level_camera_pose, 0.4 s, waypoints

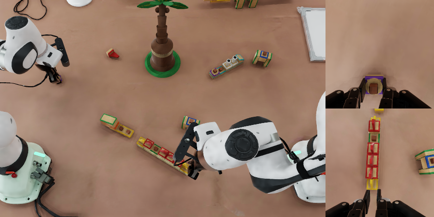R 83 916 206, -23 97 13, 47 -1 88, 17. L -472 1032 590, 1 100 -3, 39 -3 -92, 31. Camera 1048, -2 92 40, 100 2 0
R521729301477597513547499588017 L382758398501600497539497408031

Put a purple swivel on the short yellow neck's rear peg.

L395734397500600500534500406000
